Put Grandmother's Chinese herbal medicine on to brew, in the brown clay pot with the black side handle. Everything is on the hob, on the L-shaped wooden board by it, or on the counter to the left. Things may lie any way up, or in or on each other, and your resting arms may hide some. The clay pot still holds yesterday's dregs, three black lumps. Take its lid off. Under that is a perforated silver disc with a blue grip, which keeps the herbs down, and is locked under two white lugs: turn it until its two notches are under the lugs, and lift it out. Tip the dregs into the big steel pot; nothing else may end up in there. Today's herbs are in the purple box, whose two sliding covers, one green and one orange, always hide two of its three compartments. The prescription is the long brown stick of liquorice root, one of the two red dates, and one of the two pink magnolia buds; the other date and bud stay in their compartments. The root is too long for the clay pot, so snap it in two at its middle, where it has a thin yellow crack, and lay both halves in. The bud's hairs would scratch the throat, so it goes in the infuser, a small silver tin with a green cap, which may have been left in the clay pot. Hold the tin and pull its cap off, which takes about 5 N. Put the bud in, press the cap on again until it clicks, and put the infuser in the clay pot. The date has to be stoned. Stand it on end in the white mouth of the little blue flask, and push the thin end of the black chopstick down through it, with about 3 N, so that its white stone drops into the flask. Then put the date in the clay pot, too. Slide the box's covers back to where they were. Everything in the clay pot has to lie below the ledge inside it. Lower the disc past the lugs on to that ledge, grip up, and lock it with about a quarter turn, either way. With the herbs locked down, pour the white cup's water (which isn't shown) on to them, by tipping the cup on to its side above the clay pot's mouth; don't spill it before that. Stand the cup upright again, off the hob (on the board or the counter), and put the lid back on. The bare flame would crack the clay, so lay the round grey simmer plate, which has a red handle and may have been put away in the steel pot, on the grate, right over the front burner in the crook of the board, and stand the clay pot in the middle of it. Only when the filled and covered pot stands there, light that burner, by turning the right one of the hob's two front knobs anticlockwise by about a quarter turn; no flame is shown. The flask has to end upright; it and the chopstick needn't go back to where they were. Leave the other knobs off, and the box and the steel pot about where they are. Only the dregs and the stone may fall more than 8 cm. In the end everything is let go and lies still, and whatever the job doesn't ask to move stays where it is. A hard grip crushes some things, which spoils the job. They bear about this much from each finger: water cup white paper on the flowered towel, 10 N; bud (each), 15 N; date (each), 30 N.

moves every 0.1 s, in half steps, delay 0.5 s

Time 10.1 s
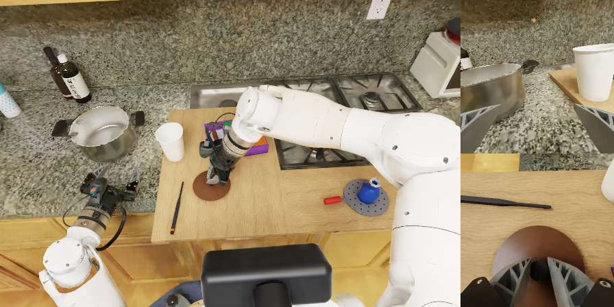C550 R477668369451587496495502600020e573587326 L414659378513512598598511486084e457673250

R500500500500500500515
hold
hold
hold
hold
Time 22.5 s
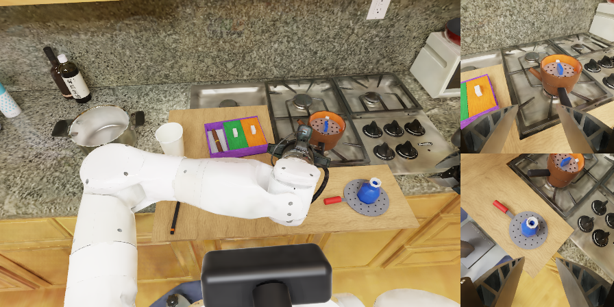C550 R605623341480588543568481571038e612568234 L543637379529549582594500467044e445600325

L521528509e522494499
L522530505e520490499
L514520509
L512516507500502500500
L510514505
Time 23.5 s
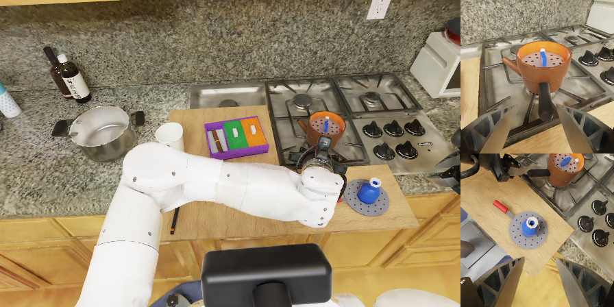C550 R605623341480588543568481571038e612568234 L557652385529549582594500466044e460601326

L500504500
hold
L500504498
L500504498
hold
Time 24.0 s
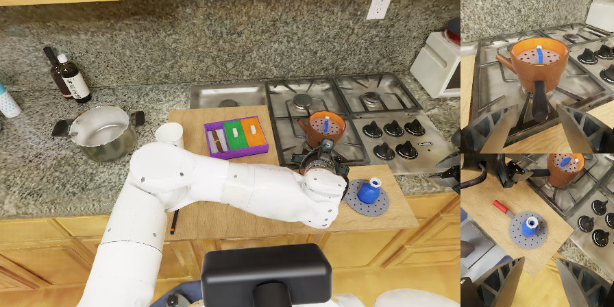C550 R605623341480588543568481571038e612568234 L560654386529549582594500466044e463601325

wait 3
L507510520498498500500
L516520539
L515524545
L512522539
L507514524
L505512520
L507512518
L505512518
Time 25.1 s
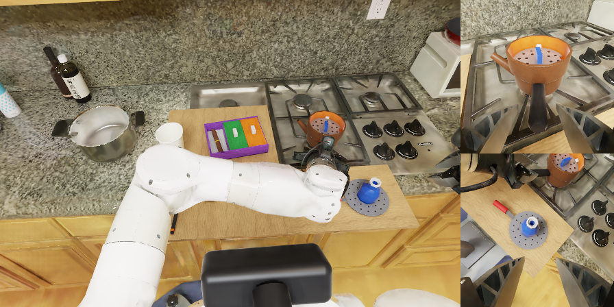C550 R605623341480588543568481571038e612568234 L563658391529550581594499467044e466602325

L505508514
L503506510
L503506510
L503508512
L503508512
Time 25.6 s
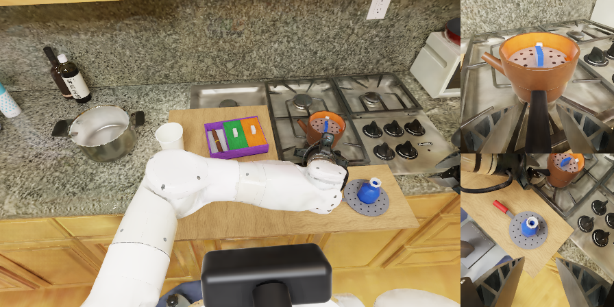C550 R605623341480588543568481571038e612568234 L564661397529550582594499467044e469605325

L502506508
L502502504
hold
L500500500500498500460
L500500500500498500460
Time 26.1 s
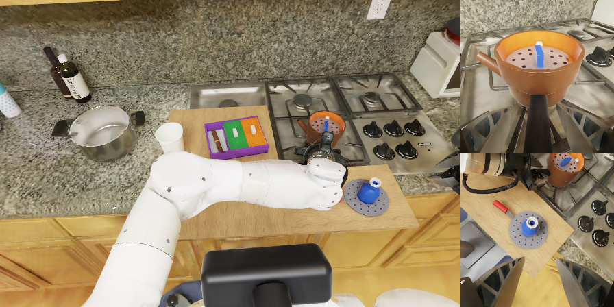C550 R605623341480588543568481571038e612568234 L565663400529550582595499467044e470606324

L502500500500500500471
L500498502500500500480
L500498500500500500480
L500500500500500500480
hold
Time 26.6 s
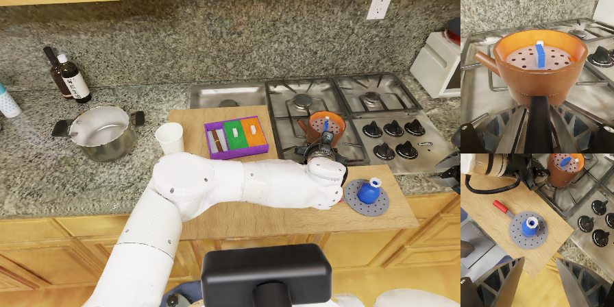C550 R605623341480588543568481571038e612568234 L565663400528550582595500468025e471606324

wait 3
L496472498500502500490
L492444496500506500490
L479444491502518498490
L465460482502530498490
L451478477502534500490
L449478477502536500490
L449480475502536500490
L447480477502536498490
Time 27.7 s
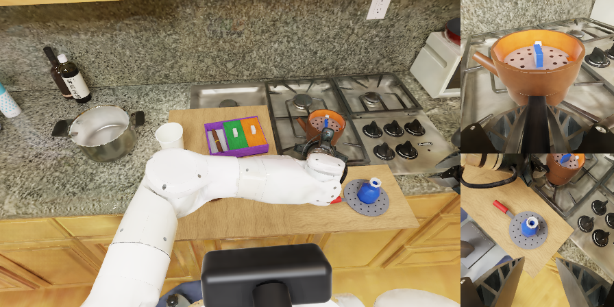C550 R605623341480588543568481571038e612568234 L564659399532552580593500463021e466603325

L449480477502536498490
L447480477502534500490
L447480477504534500490
L449482479504534498490
L447490479502534500490
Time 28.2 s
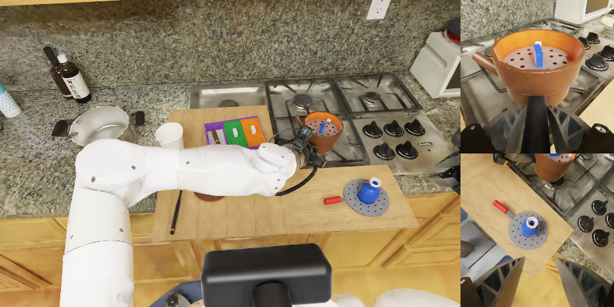C550 R605623341480588543568481571038e612568234 L552654391558552563574499433021e438596322

L447496481502534500490
L447500483502534500490
L447502483502534500490
L449502483502534498490
L449502483502534498490
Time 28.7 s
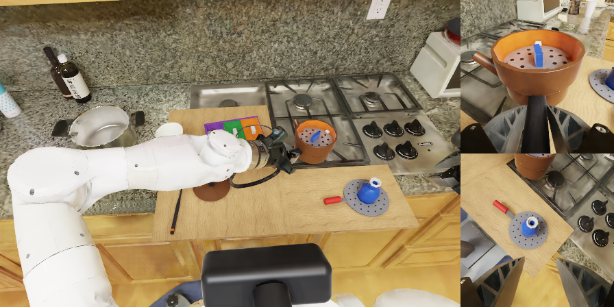C550 R605623341480588543568481571038e612568234 L541652383575551542550499413021e420592315

L449506481500534500490
L449510481500534500490
L451510481502534500490
L455508481502530500490
L473504490500518500490
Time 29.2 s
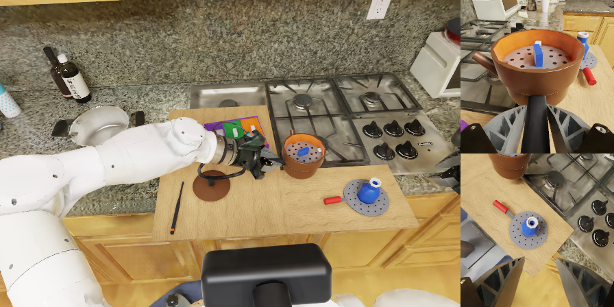C550 R605623341480588543568481571038e612568234 L528654376585551515518499402021e413591311

L484512495500512500490
L488518491500512498490
L488520491500510498490
L492512496500508500490
L500510500
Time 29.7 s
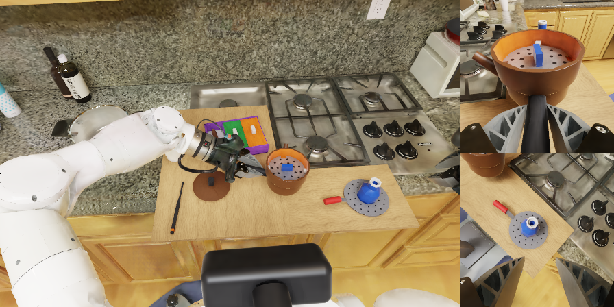C550 R605623341480588543568481571038e612568234 L516656369585552490488499401021e415593312

L504510502
L502512500
L502512500
L504512500
L504508500
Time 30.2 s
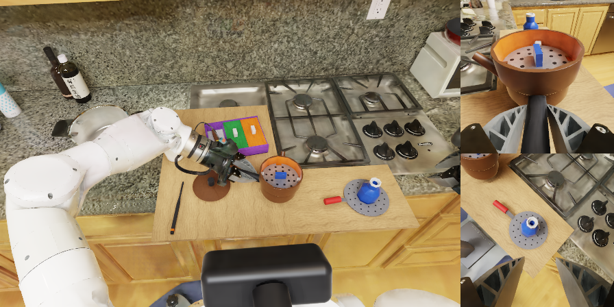C550 R605623341480588543568481571038e612568234 L512661368583552482480499402021e417596314

hold
hold
L502502500500500498524
L502502500500500498524
L502500500500500500519
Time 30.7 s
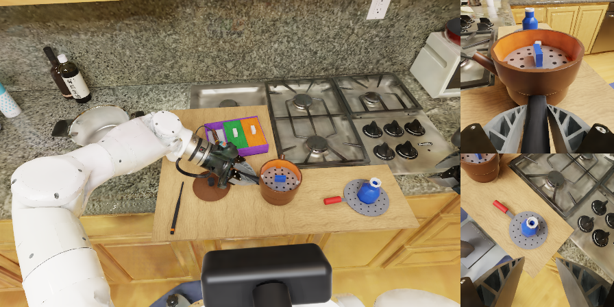C550 R605623341480588543568481571038e612568234 L512664368584552482479499402021e418597315

hold
hold
hold
hold
hold
